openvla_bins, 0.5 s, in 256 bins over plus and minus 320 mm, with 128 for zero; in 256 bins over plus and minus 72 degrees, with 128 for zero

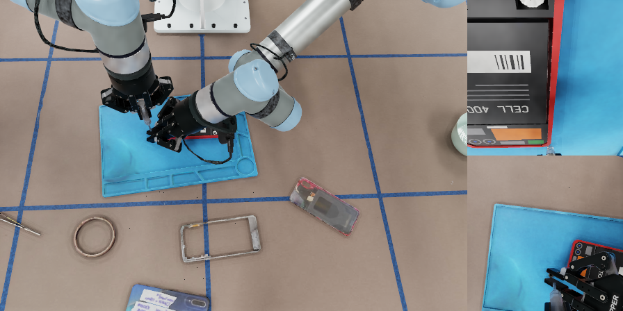R -181 -89 759, -5 41 91, 96 -24 16, 15. L -186 -46 864, -75 31 58, 6 91 -40, 15. Camera 805, 5 -41 -91

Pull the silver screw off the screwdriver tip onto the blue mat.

128 128 128 127 136 146 0 130 127 125 128 127 128 64
